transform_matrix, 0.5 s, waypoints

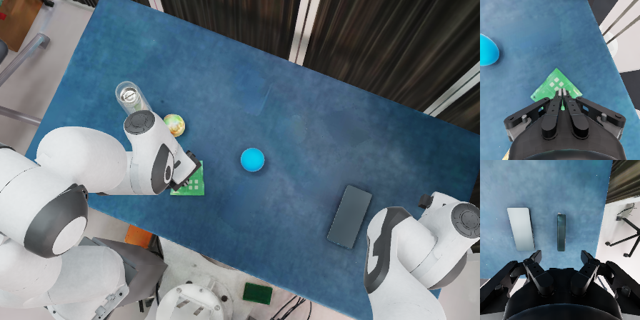R 476 -378 127, -10 -1 -99, 15 -99 0, 85. L 324 194 28, -11 -28 -95, -98 20 5, 1. Camera 218 -64 1473, 16 11 -98, 53 -85 -1
right matrix: 0.983 0.155 -0.099 0.476 0.154 -0.988 -0.013 -0.378 -0.100 -0.003 -0.995 0.127; gripper: 0.085
left matrix: -0.174 -0.979 -0.105 0.324 -0.938 0.198 -0.284 0.194 0.299 0.049 -0.953 0.028; gripper: 0.001

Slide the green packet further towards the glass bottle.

right matrix: 0.982 0.159 -0.098 0.476 0.158 -0.987 -0.017 -0.377 -0.099 0.002 -0.995 0.128
left matrix: -0.170 -0.980 -0.102 0.337 -0.934 0.193 -0.302 0.178 0.316 0.044 -0.948 0.045; gripper: 0.000
